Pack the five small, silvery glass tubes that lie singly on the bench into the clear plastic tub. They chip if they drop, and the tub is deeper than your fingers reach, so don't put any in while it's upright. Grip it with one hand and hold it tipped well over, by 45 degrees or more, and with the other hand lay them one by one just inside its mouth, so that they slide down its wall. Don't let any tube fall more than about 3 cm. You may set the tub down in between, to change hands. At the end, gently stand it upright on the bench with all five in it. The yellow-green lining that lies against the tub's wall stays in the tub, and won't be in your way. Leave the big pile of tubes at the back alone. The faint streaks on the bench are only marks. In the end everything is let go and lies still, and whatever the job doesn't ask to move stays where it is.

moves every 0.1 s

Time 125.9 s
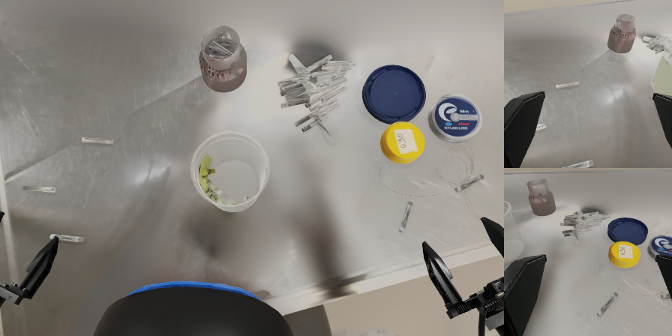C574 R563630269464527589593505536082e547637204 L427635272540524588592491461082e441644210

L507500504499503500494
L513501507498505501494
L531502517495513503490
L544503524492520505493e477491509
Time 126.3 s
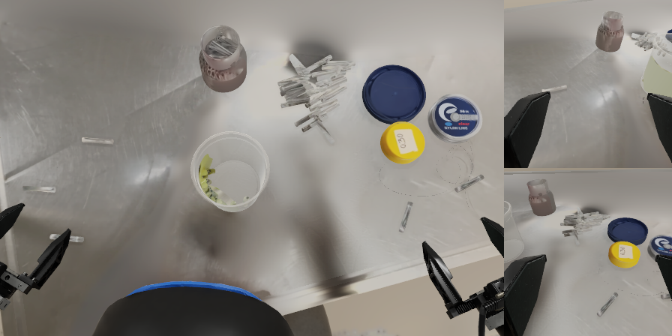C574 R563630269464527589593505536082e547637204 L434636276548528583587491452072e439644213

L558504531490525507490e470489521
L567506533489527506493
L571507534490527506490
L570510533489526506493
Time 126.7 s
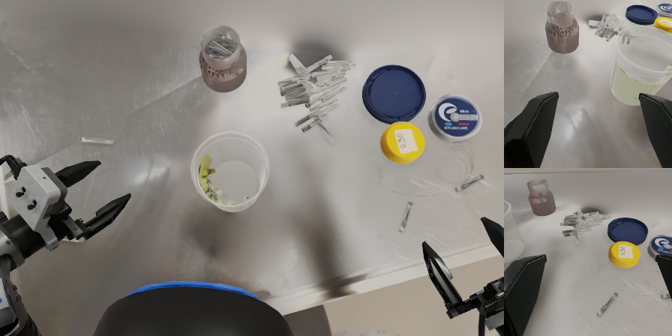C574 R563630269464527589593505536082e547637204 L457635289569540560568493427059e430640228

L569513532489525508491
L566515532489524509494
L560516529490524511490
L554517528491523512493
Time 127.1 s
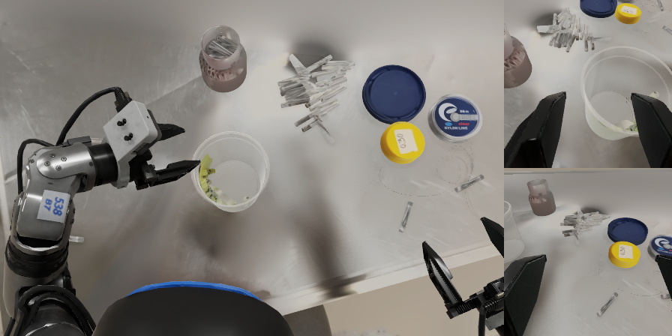C574 R563630269464527589593505536082e547637204 L479637299579550535545491411049e432635251

L543515524494519511494
L535513520495516509500
L523509514498510506500
L514505512500506504500
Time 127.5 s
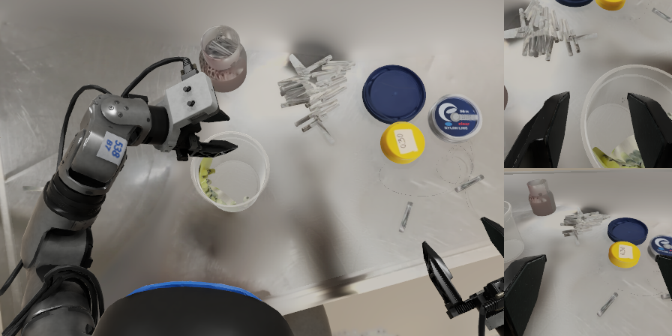C574 R563630269464527589593505536082e547637204 L493643305578561513526487404043e439627264

L506500508502503502500
L503495507503501500500
L501493505503500500500
L501491505503500499500
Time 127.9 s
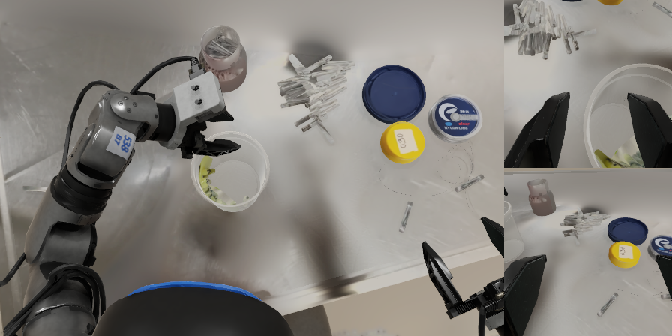C574 R563630269464527589593505536082e547637204 L494644306577563511524487404043e440627265

L501491505503500499500
L501491505504500499500
L501493504503500499500
L501495503
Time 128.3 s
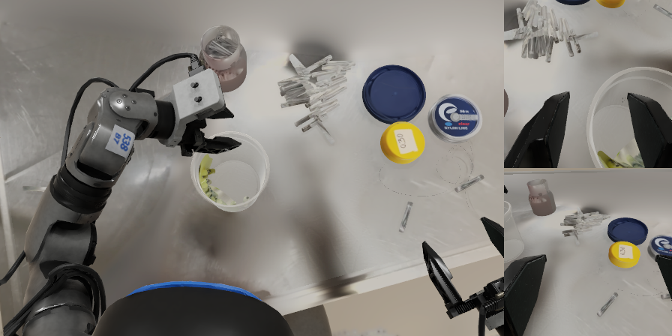C574 R563630269464527589593505536082e547637204 L494643307577562512524489404043e440626265

L501496502
hold
hold
hold
L499508499
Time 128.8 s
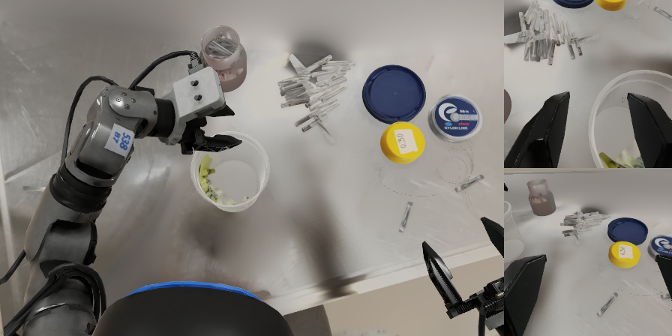C574 R563630269464527589593505536082e547637204 L495642307578562512524490403043e441626265

L499517498
L499526498
L499529499
L500523499
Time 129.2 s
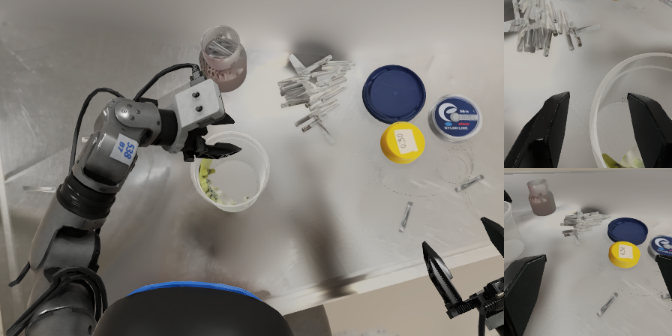C574 R563630269464527589593505536082e547637204 L494650306578561512524489404043e441630263

L500517499
L500510499500500501460
L500506499499500501460
L500504498499500501473
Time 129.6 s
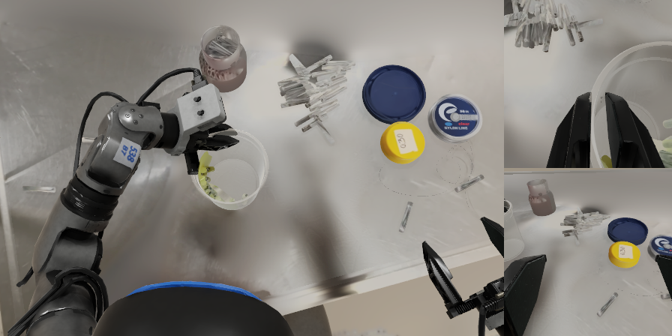C574 R563630269464527589593505536082e547637204 L494653307578561513524490403010e441631262

L500504498499500501492
L500504498499500501492
L500504498499500501492
L500504498
L500503498
L500503498
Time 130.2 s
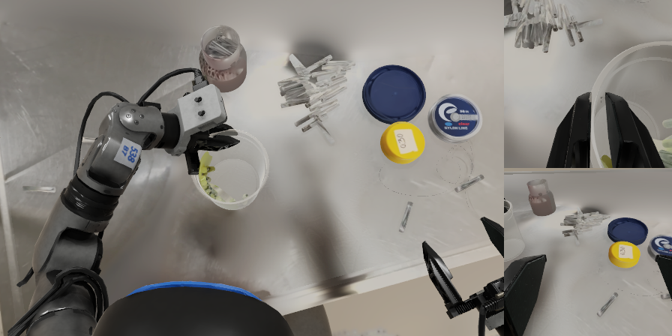C574 R563630269464527589593505536082e547637204 L494653307578561513524490403010e441631262

L499503498
L499503499
L499503499
L499503499
L499503499
L499503499
L499503499
L499503499
L499503499
L499503499
R503503503499503499492 L499498499
R506506505497505499492 L500493500
R512515511492513497489 L500484502504494496491
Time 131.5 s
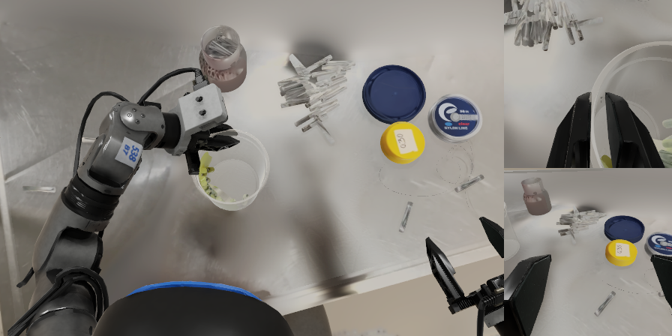C574 R563631269467528590594505533075e547637205 L494653307577563513525490404010e441631262

R517521516489519496492e502500503 L501475505511488492491
R525530523484527495488e505503513 L503467508520481489491
R530538528480531496492 L504463510525477487491
R535544531478534498489 L501466511529475489491
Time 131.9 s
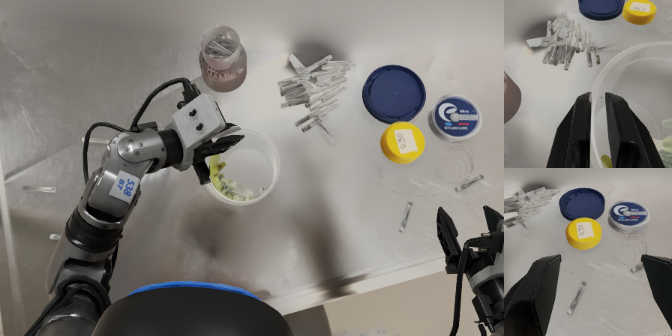C574 R573642279500547588600504498058e548639212 L496646308577549541546503411010e443639254

R538549530477535500492 L498469514532473492491
R536550525477534503488 L498473514533473496491
R532548521477532504491 L500476512534473498491
R526541514480527504491 L502481510533474502491
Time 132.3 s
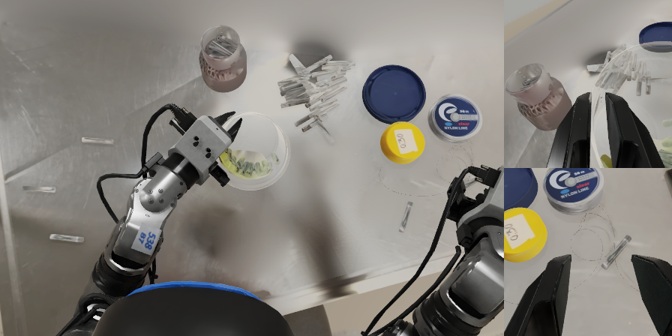C574 R585658290529567569591503458044e549641231 L495641312557525579574527438010e450647243

R520536510484522504495 L504484509533475504491
R513527505489514503500 L506489508529480506491
R508517504494508501500 L507495506524484506491
R505506502498503499500 L507497505516490504491
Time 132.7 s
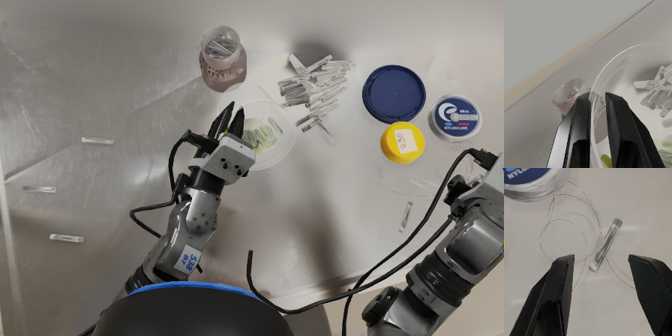C574 R589668291536577553582501443040e547640240 L495640316532502595583547471010e455650237

R502500504 L508499504511494503491
R501496505 L507497502506498501491
R500496505 L506494500504501500491
R500495505 L505492499503502499491
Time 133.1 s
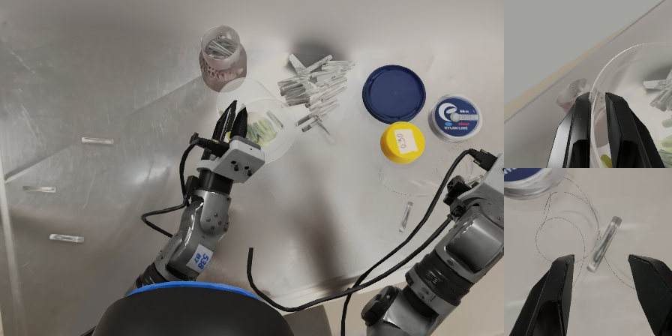C574 R589668291537577552582500443040e546640240 L495642317528498596583551477010e457650237

R500495505 L505492499503502499491
R500496504 L505492498503502499491
R500497503 L505492498503502499491
R500498502 L504493498502502499491
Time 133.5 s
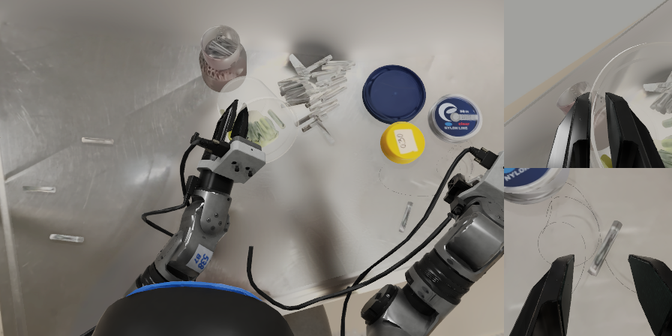C574 R590668292537576553582500443040e546640241 L496641317528497596583551477010e457650237

R500498501 L503495499
L502497500
hold
hold
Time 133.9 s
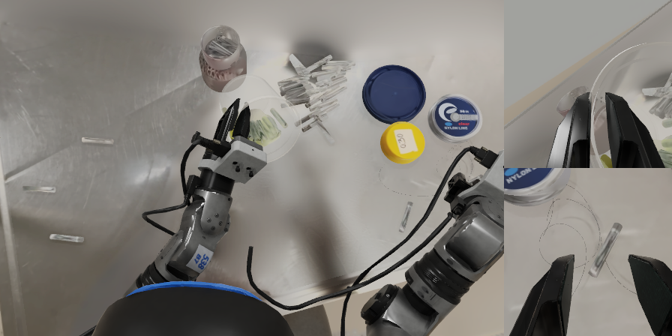C574 R590667292537576553582500443040e546640241 L496640317530496595583551477010e457650238

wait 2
R502504502
R504509503
R506516504
R507519504
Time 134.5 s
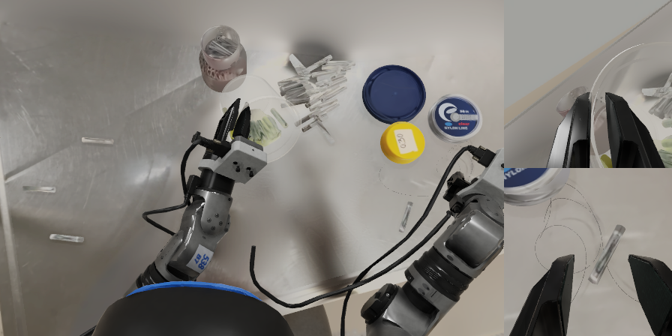C574 R591670293537576554583499443040e546640241 L496640317530496595583551477010e457650238

R505518503
R503516502
R501512501
R499510499
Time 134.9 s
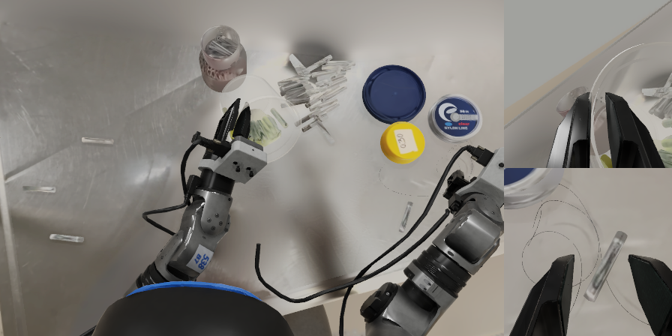C574 R593673295539574555583499444040e546640241 L496639317530496595583551477010e457650238

R497510496499501502460
R497510495498501503460
R497510494498501503476
R496510495498500504493
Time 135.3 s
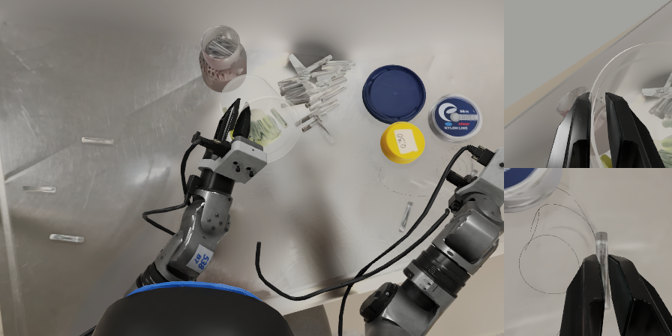C574 R593673295540573555582498443007e546640241 L496639317530496595583551477010e457650238

R496510494497500503493
R495510494497500503493
R496509495497500503493
R496508495497500503493
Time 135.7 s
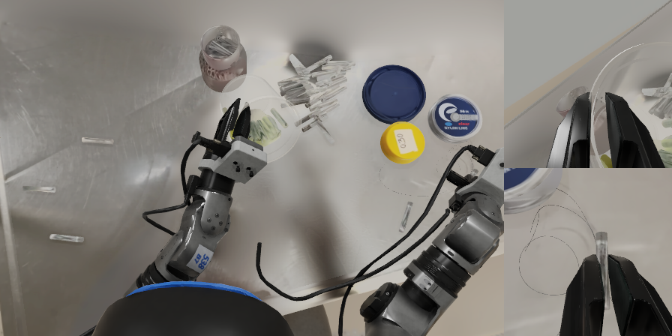C574 R594673295540573556582499443008e546640241 L496640317530496595583551477010e457650238

R496509495497501503493
R496508495498501503493
R496508495498500503493
R495508495498500503493
R495509495497500503493
R496508495497500502493
R496508495497500502493
R496508495498501502493
R496508494498501503493
R496508495498500503493
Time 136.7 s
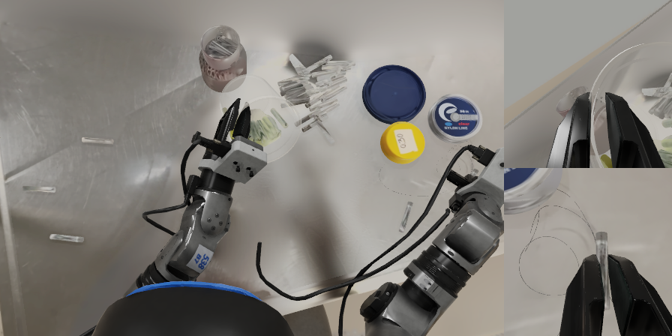C574 R594673295540573556582499443008e546640241 L496640317530496595583551477010e457650238

R495508495497500503493
R496508495497500503493
R494501495498500502493
R492494495498500502493
R478481497501494501493
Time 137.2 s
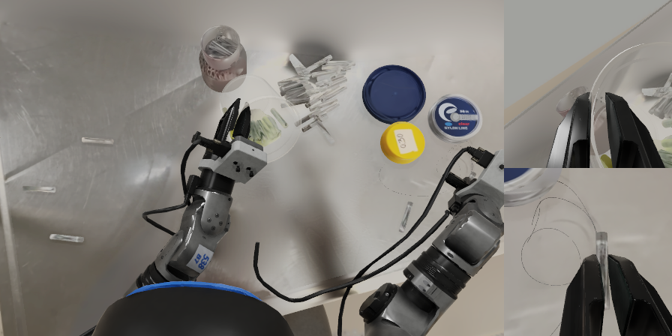C574 R592673294538575554582499443008e546640241 L496640317530496595583551477010e457650238

R466468502506487499493
R456459508515475497493
R453452515523466497493
R446456516524460500493
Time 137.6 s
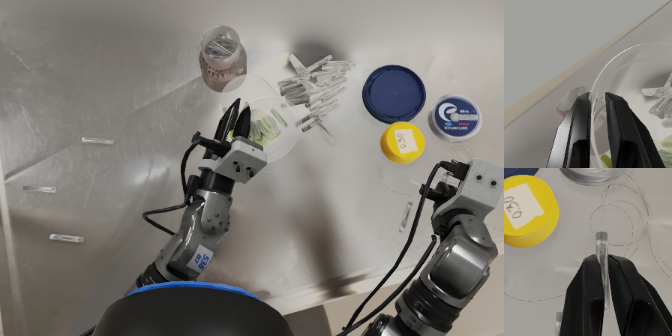C574 R576665292517569570595508469008e545643231 L496640317530496595583551477010e457650238

R443456518524457502493
R440459516520457504493
R438462513516457506493
R437466510509457506493
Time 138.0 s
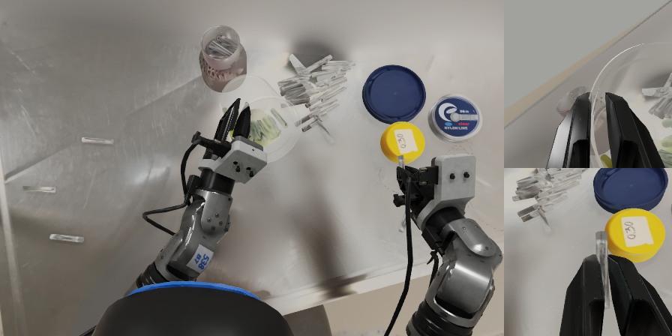C574 R558656296479556580598517514008e549641225 L496640317530496595583551477010e457650238

R437470507504457506493
R437476506498457505493
R438481504493458503493
R443486503490461500493
